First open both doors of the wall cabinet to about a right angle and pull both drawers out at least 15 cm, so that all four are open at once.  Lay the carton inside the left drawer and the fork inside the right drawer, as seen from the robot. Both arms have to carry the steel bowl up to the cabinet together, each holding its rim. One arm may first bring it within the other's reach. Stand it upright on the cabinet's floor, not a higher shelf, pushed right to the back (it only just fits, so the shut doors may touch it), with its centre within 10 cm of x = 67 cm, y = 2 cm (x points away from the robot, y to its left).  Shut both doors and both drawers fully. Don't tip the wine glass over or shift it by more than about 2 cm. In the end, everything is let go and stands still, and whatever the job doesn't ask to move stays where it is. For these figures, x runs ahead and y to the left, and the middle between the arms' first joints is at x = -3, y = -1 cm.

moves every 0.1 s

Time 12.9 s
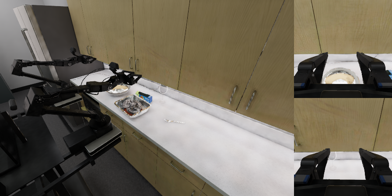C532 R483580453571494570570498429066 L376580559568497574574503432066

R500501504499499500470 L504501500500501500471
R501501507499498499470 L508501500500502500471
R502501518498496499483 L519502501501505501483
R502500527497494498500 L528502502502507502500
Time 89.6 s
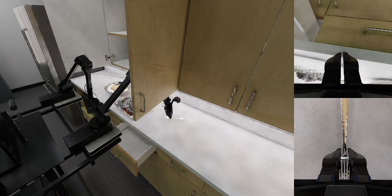C532 R549686470534594494490497401015 L405697507548584527430517570003

hold
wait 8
R498497500500498501490
R496495499499496501490
R490492498497490501490
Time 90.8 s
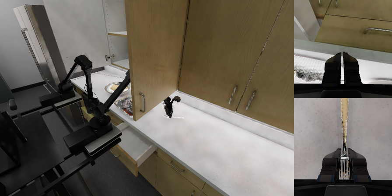C532 R548685470534594495493497400015 L405697507548584527430517570003

R482491495495486501490
R476490492494482502490
R470490493493479502490
R465491491493478502490
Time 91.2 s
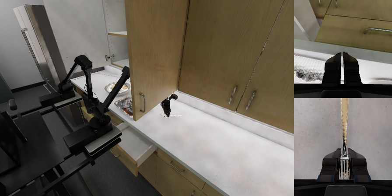C532 R541680468533594496514491401015 L405697507548584527430517570003

R463492490494477503490
R461495487494477503490
R460497486494478503490
R459501484493478503490
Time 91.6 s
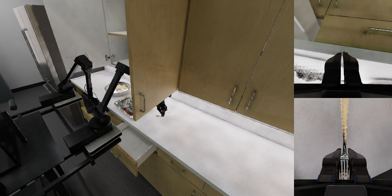C532 R529676464532595499541486410015 L405697507548584527430517570003

R458503484493478503490
R458506482494477503490
R458507482495477503490
R458511479496477503490
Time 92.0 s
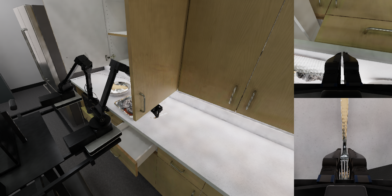C532 R517676460530595503564482425015 L405697507548584527430517570003

R458514479497477503490
R457517478499477502490
R458520477500478502490
R457522478502477502490
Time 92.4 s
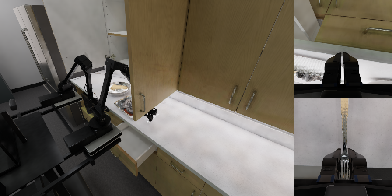C532 R504679454528595512583482447015 L405697507548584527430517570003

R457524477504478503490
R458523476505479502490
R458522476506480502490
R455520476506480503490
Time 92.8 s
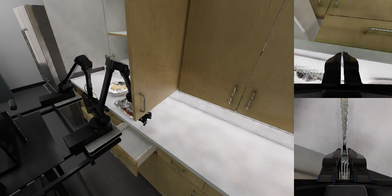C532 R492683450525593527594483470015 L405697507548584527430517570003

R453520475505480503490
R463518479502486504490
R462518478500487505490
R457518475499482505490
